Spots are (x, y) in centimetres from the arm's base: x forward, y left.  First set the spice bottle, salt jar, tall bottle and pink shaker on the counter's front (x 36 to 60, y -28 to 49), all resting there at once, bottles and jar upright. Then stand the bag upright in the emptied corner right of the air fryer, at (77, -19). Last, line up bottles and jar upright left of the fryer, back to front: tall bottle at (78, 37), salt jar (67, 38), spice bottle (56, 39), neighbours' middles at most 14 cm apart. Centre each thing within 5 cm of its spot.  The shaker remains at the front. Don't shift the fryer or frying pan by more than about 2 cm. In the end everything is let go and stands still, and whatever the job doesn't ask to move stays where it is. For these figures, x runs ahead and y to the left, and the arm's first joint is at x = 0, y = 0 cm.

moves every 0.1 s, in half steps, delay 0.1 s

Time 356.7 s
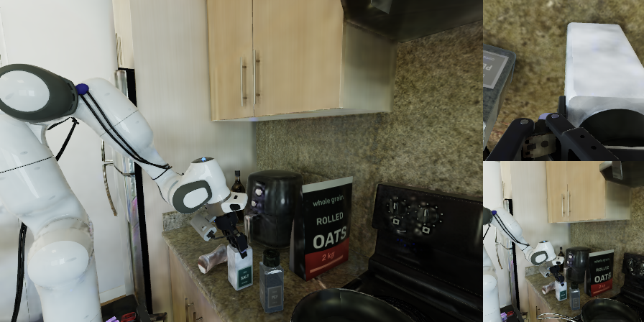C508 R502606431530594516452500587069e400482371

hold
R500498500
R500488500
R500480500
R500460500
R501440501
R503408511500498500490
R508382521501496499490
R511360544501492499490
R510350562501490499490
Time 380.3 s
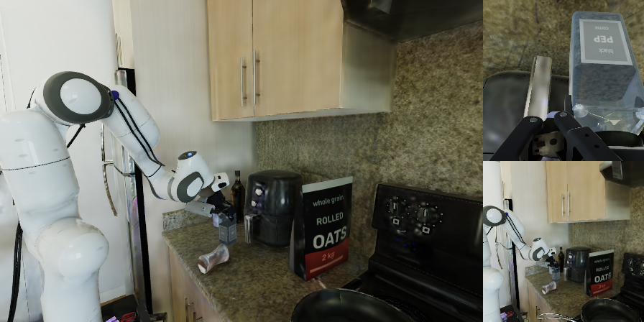C508 R488596482534584543421501562059e408483380

R454494583500486503490
R464494573500488503490
R466494577499488501490
R467496582499488501490
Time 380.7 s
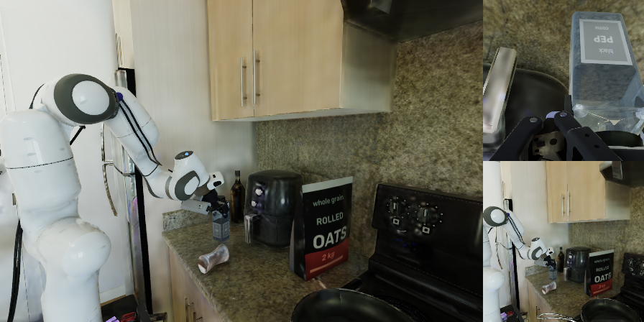C508 R480597491531584545417500556059e408483384

R463496592499486501490
R470496579499490501490
R469496583500490503490
R466496586500490503490
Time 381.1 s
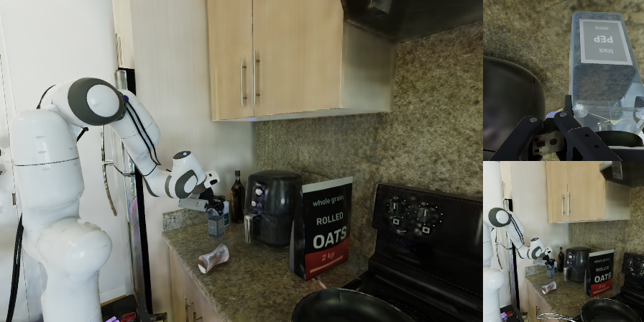C508 R474597501528584547413501549059e409484388

R460494595500488503490
R470494582500490503490
R466494583499492504490
R463494586497492503490
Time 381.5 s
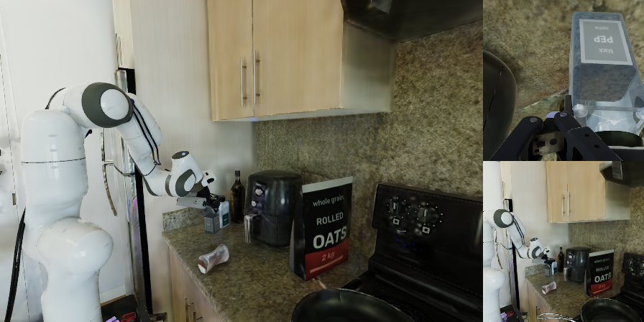C508 R467598511524583550410501543059e411485394

R456494593497490503490
R466492580499494501490
R463496580499494501490
R461498582497494503490
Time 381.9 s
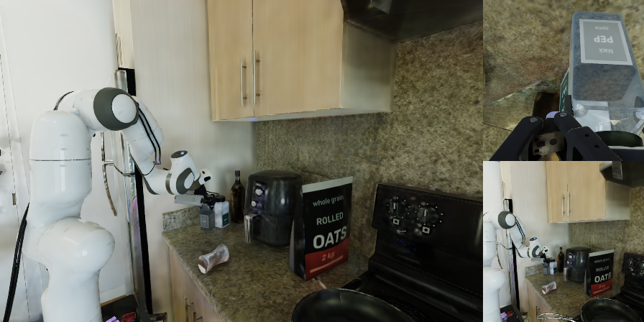C508 R460598521521583551407501538059e412487399

R460500583497494503490
R470498570
R478508562
R485516551499500501490
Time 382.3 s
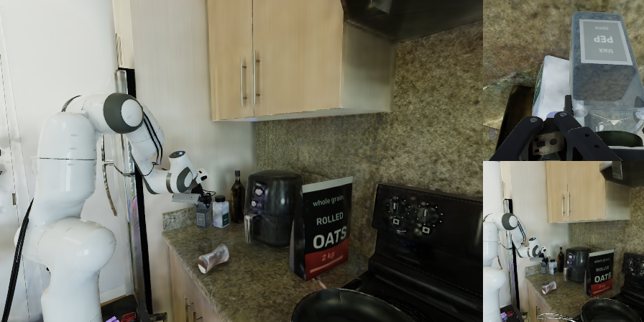C508 R454599530519584552406500533059e412489405

R487518546
R494512538
R500510533
R505508527
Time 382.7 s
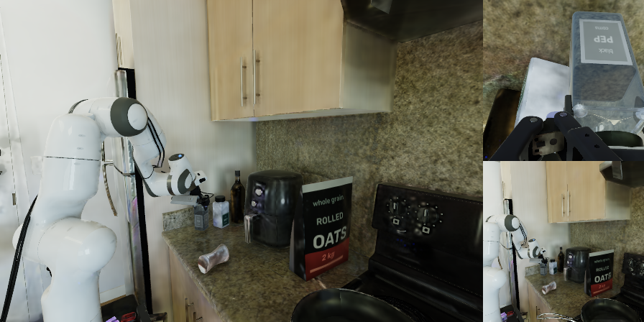C508 R451604534518584551405500532059e413491409

R508508524
R508508524
R508506524
R505506524
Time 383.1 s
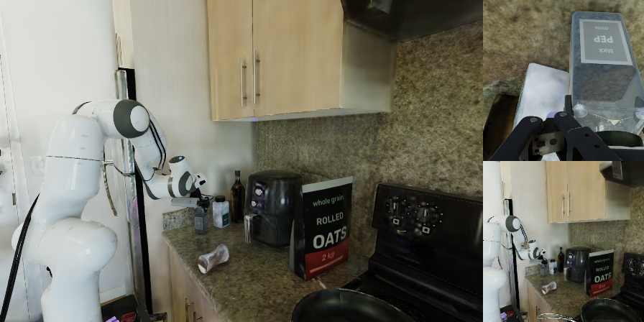C508 R451607534518585550405501532059e413492411

R505504524
R504500523
R505500521
R505500518
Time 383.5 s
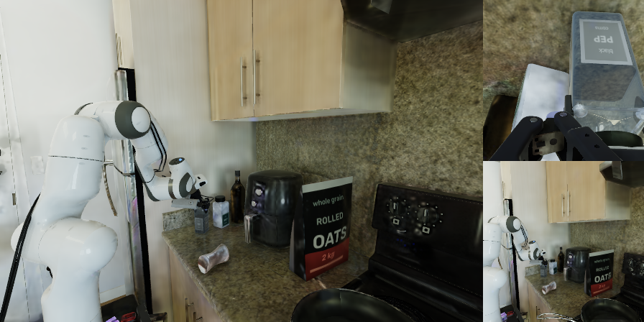C508 R451608535518584551405501532058e414493412

R505500518
R505500518
R505500518
R503500517
R503500511
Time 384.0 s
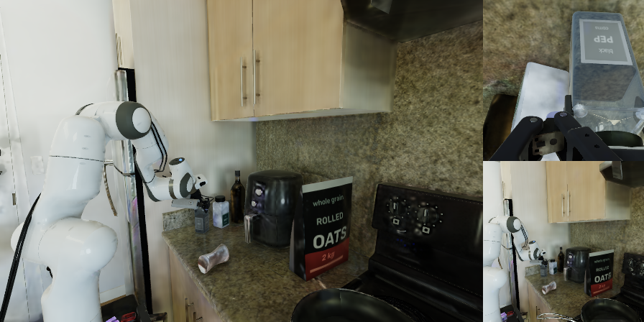C508 R451608536518584551406500533058e414493413

R502500507
hold
hold
hold
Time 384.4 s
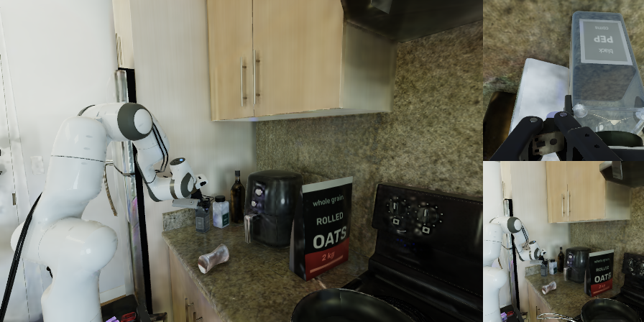C508 R451608537518584552406500534058e414494414

R498500496
R498500496
R498500496
R498500496
R498500496
R498500496
R498500496
R498500496
R498500496
R498500496
R498500496
R498500496
R498500496
R498500496499498501531
R500498494499498501531
R500498494499498501531
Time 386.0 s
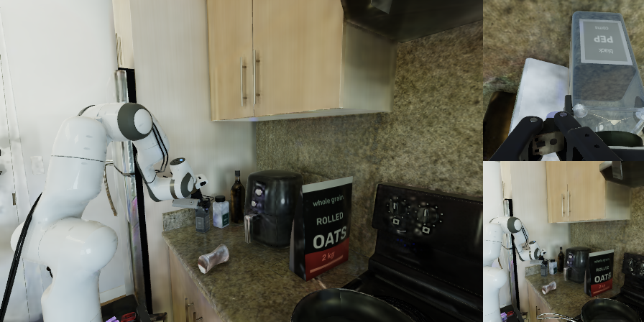C508 R451608537518584551406500534063e414494414

R501496496500498500522
R500478486500498500512
R495462476
R487436461
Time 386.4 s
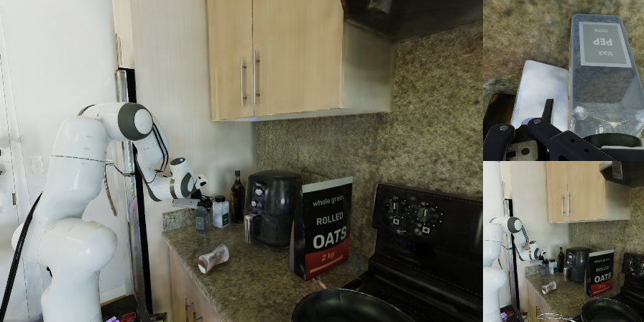C508 R451608537518584551406500533089e414493413

R483416448
R477396434
R474386423
R475388422
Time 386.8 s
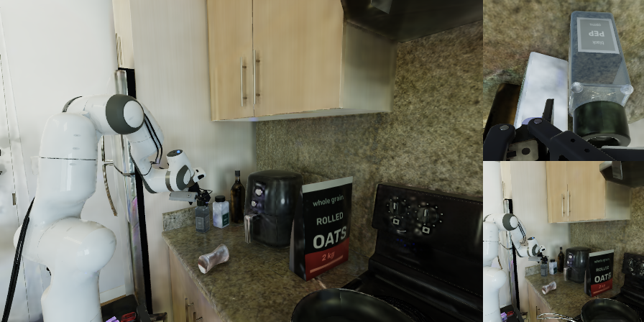C508 R449597532518584551406500533089e411489403

R476396423
R483430443
R490462464
R495488482
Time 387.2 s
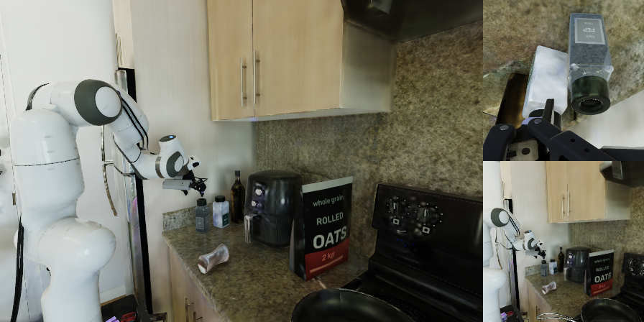C508 R446582522518584551406500533089e405484389

R500502494
R501504501
R502502504
R503500506
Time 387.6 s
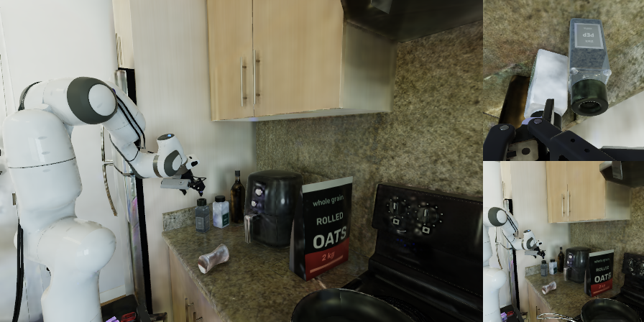C508 R445581520518584550406500533089e404483386

R503498506
R502498507
R502498507
R502498507
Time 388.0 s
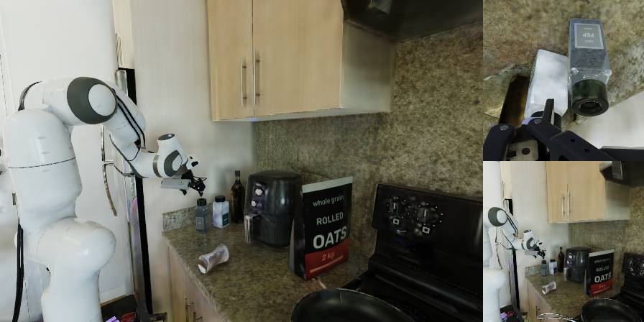C508 R445581520517584551405500533089e404483386

R502498507
R502498507
R502498507
R502500507
R502500504
R502502504
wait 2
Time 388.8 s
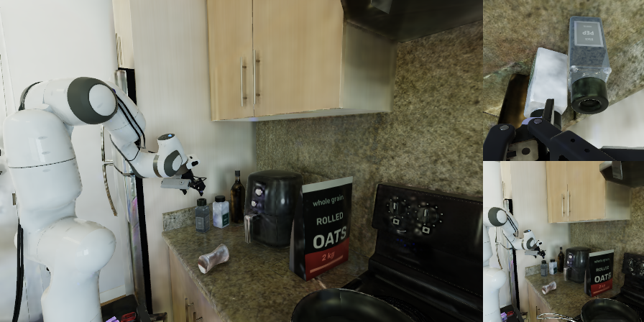C508 R446581521518584551405500533089e404483386

hold
hold
hold
hold
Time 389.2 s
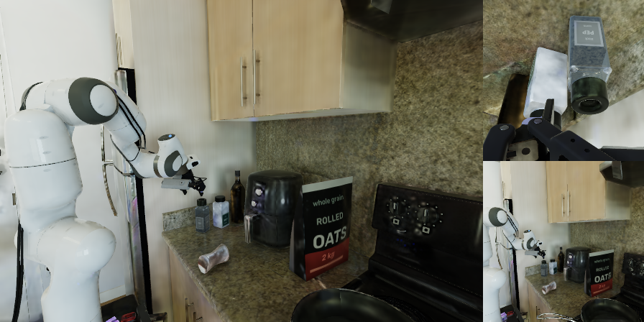C508 R446581521517584551405500533089e404483387

hold
hold
hold
hold
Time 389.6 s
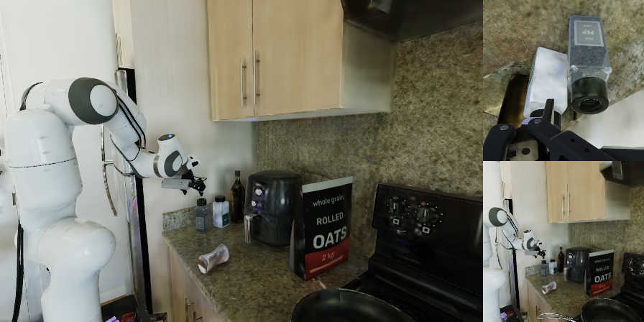C508 R446581521517584551405500533089e404483387

hold
hold
hold
hold
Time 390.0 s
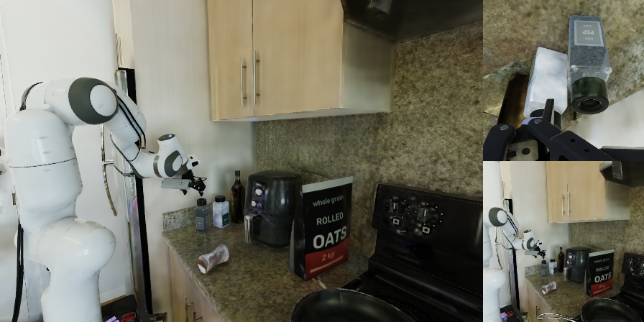C508 R446581521517584551405500533089e404483387

hold
hold
hold
hold
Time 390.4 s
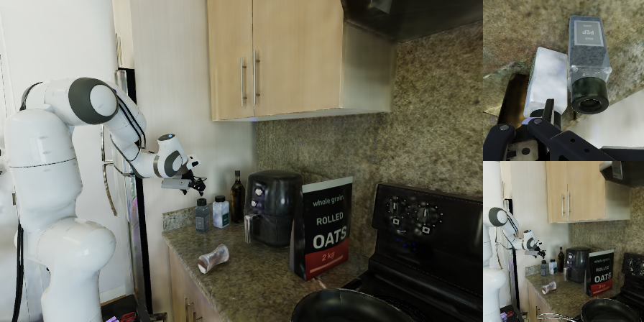C508 R446581521517584551405500533089e404483387

done
